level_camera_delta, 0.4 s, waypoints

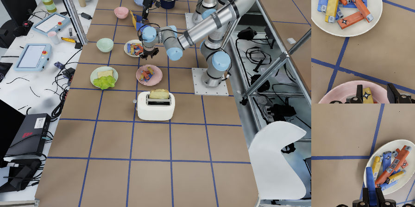R -59 835 1224, -26 87 -41, 18 -37 -91, 12. L -4 875 873, 0 93 36, 94 -12 31, 38. Camera 999, 5 87 49, 100 -5 0

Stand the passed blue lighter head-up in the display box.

R477497583528488502488 L520499427473478494501
